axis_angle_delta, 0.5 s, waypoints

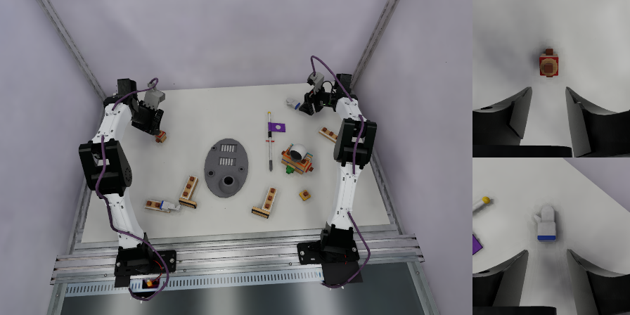R 617 -332 48, 62 61 -49, 71 -70 1, 58. L 483 305 97, 42 -26 -87, -53 -84 -1, 49. Camera -179 4 974, 50 -2 -86, -6 -100 -1

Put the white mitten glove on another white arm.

right position: 1.4 1.6 -2.1; rotation: 0.10 0.61 -0.79 2.6
left gripper: 5.0
